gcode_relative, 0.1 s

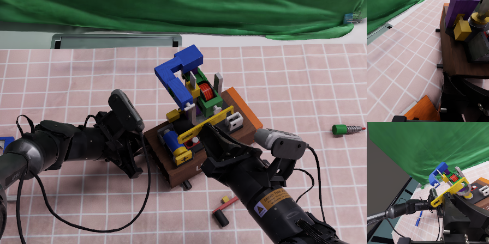R 338 -19 229, 82 56 -16, 31 -65 -69, 15. L 420 102 35, 39 -60 -70, -84 -54 0, 7. Camera -1 14 861, 49 1 -87, 3 -100 0

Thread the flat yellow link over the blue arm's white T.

T1 G91 G1 X0.8 Y-0.2 Z0.2 A0.1 B-0.1 C-0.1 S0.0
T2 G91 G1 X0.0 Y0.0 Z0.0 A0.0 B0.0 C0.0 S0.0
